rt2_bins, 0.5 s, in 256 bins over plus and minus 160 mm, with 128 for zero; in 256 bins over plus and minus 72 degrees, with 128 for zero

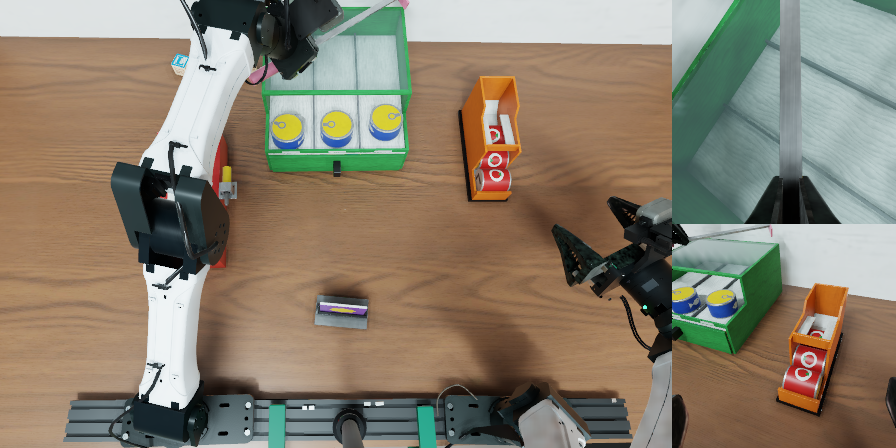R 268 -317 236, 86 42 -28, 44 -90 1, 94. L 592 75 180, 50 -40 -77, -79 -56 -23, 10. Camera 72 39 785, 32 -2 -95, 0 -100 3

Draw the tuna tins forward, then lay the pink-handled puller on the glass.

0 128 128 128 128 128 128 1 127 126 119 128 129 127 255
